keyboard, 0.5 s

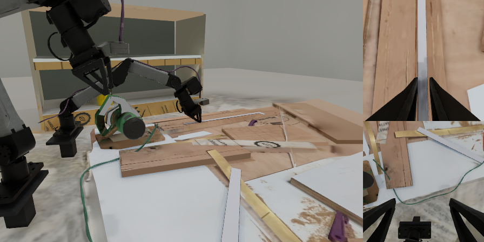R -185 88 578, 43 90 6, 16 -1 -99, 90. L 87 349 1164, 49 83 25, 45 0 -89, 19. Camera 381, 0 29 96, 100 0 0

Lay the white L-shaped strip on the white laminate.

L> w1 x9
